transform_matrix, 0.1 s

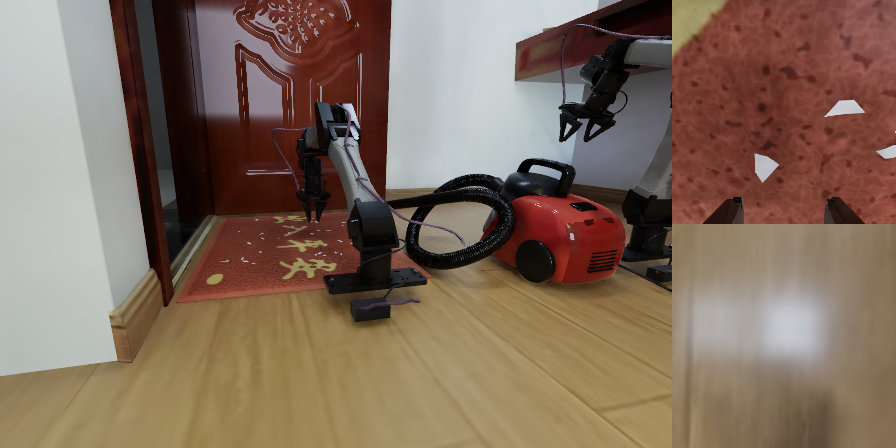R 271 -390 319, 47 1 -89, 2 -100 0, 90. L 481 395 64, 5 0 -100, 15 -99 0, 26. Camera -569 560 306, 95 -22 -24, -23 -97 0
right matrix: 0.885 0.022 0.465 0.271 0.022 -1.000 0.007 -0.390 0.465 0.004 -0.885 0.319; gripper: 0.090
left matrix: 0.988 0.149 0.049 0.481 0.149 -0.989 0.004 0.395 0.049 0.003 -0.999 0.064; gripper: 0.026

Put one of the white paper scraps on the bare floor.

left matrix: 0.986 0.162 0.043 0.482 0.162 -0.987 0.001 0.401 0.043 0.006 -0.999 0.056
